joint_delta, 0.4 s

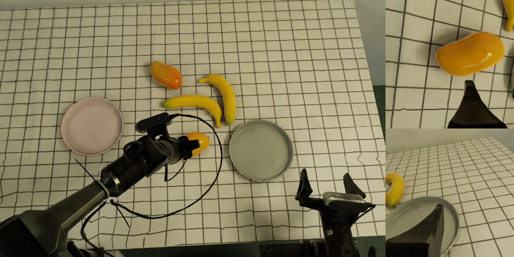R joints -6 0 1 5 19 5, 179 -307 151, 95 -7 -30, -11 -99 -12, 100. L joints -49 88 -60 7 42 -63, 266 49 130, 32 -25 -91, 15 -94 31, 40. Camera 23 19 972, 33 -1 -94, -3 -100 0

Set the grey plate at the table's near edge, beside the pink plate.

L390708288502550352497
